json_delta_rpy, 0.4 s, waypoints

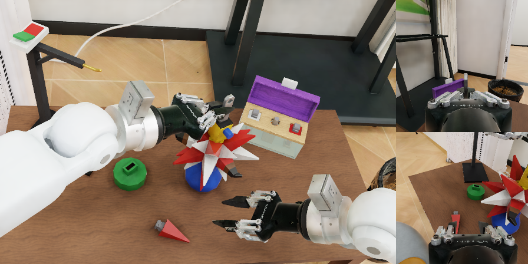R 347 -13 404, 42 64 -64, 84 -54 2, 44. L 502 -28 533, 41 -88 -24, -91 -43 2, 7. Camera 3 199 1130, 58 -21 -79, -13 -98 16

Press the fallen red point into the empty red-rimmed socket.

{"right": {"position": {"x": -6.6, "y": 26.1, "z": -45.0}, "rotation": {"roll": -2.7, "pitch": 2.6, "yaw": 1.4}}, "left": {"position": {"x": -1.9, "y": 0.4, "z": -6.0}, "rotation": {"roll": 0.5, "pitch": 0.7, "yaw": -0.1}, "grip": 0.00}}
